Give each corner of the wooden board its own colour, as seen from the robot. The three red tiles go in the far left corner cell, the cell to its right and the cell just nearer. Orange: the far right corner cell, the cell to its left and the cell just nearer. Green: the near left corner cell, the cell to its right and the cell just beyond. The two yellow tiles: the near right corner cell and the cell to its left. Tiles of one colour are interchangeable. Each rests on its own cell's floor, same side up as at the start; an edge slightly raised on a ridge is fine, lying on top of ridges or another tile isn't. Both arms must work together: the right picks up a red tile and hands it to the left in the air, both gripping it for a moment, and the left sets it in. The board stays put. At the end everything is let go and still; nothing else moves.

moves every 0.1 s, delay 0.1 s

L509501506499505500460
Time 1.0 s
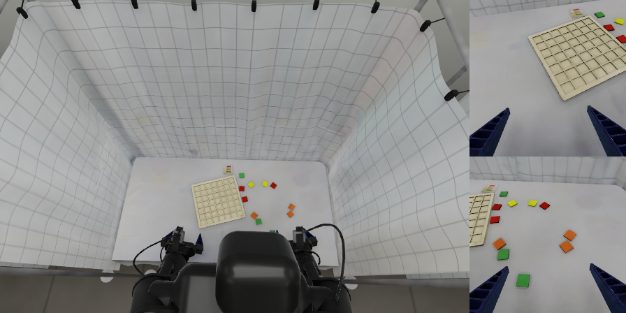C565 R558786301489556582599502512104e573725181 L452791299515561578598500481104e433726185

L519502512498510501460
L533503522496518501460
L542505528495523501460
L547505534496526503471
L549507534495527504487
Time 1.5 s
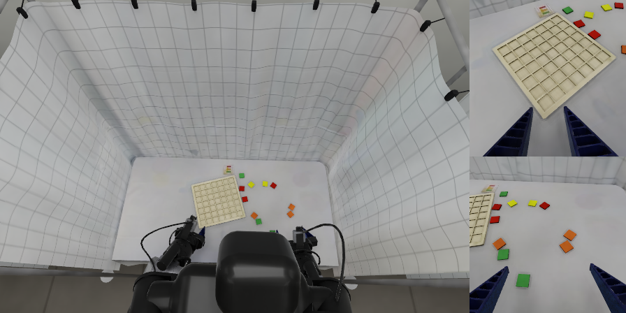C565 R558786301489556582599502512104e573725181 L466793308534566567589499455037e422736202

L549506535496528504500
L548507535496527505500
L547509535496527506500
L548510535497527506500
L545513535497526506500
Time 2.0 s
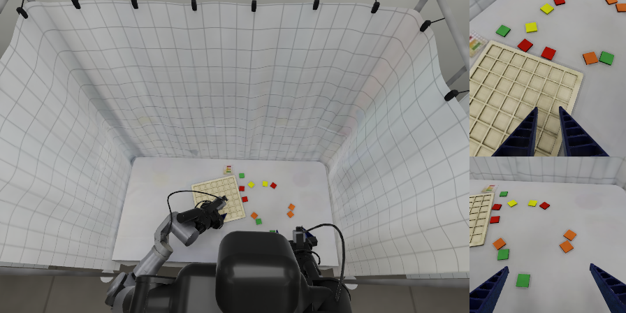C565 R558786301489556582599502512104e573725181 L493797324555574538557499418030e417745246

L546513533497525506500
L536514528498520506500
L528514522498516504500
L516516513498510503500
L509514508499505502500
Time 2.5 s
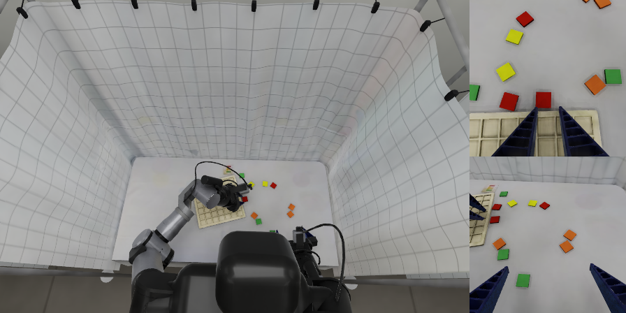C565 R558786301489556582599502512104e573725181 L512804338559580513522500403030e432741277

L504509502
L501502501
hold
hold
L500507501
L499514502
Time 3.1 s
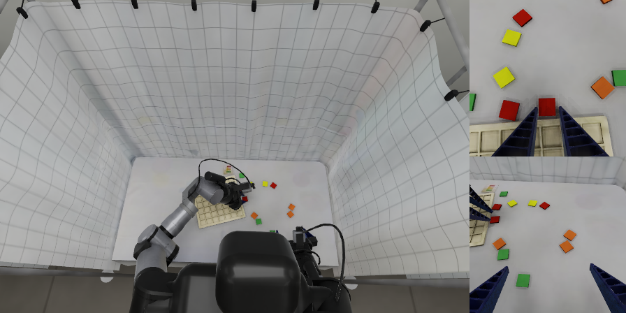C565 R558786301489556582599502512104e573725181 L514807339558581511519499402030e436740280

L499513500
L500509499
L501504499500500500483
L500501499500500501483e496496504
L499501499500500501491e496496504
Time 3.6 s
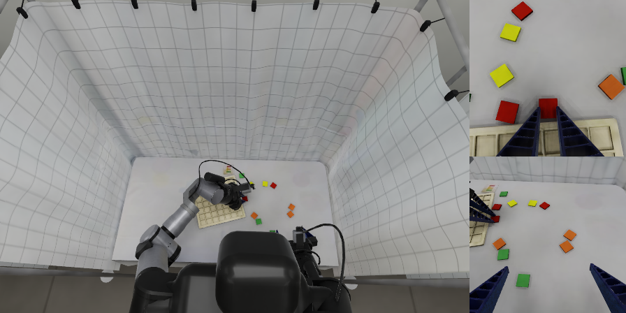C565 R558786301489556582599502512104e573725181 L514810340558581511520500402023e437740280

L498501499500501501492
L499501499500500500492
hold
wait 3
L499494500
L499488500
